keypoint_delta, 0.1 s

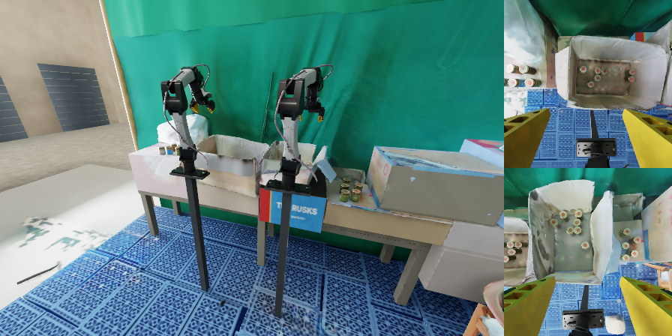R 312 151 1057, 16 89 43, 92 2 -39, 85. L -300 126 1255, 16 88 45, 94 0 -34, 94. Camera 767, 0 38 92, 100 0 0

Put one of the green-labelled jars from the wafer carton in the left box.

R517526494538500501501499478
